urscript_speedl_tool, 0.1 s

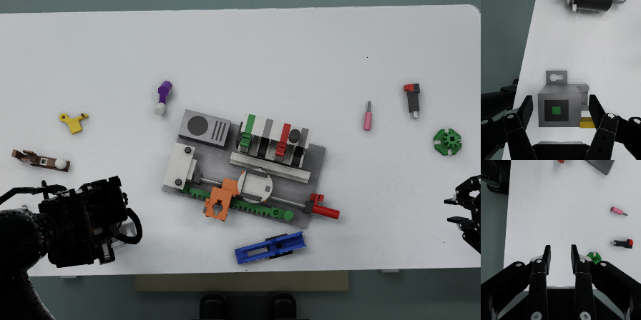R 389 1059 130, -26 94 21, -16 -26 95, 31. L -281 1160 99, -25 97 -7, -26 0 96, 72. Camera 1243, 0 98 21, 100 0 0

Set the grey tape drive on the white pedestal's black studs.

speedl(in_tool([0.000, 0.000, 0.000, 0.00, 0.00, 0.00]), a=5) # right
rq_move(165) # right
speedl(in_tool([0.007, -0.010, 0.058, 0.04, -0.02, -0.03]), a=5) # left
rq_move(43) # left
